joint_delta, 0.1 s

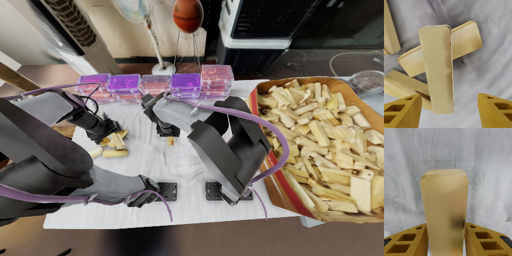R joints 46 112 80 -56 -1 46, 250 103 50, 1 4 -100, 0 -100 -4, 31. L joints 41 102 71 -60 0 5, 234 364 76, -1 -2 -100, 60 -80 1, 52. Camera 54 1 554, 42 -1 -91, -1 -100 0

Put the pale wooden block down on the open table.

R500504502491507499478 L500500500500500500501
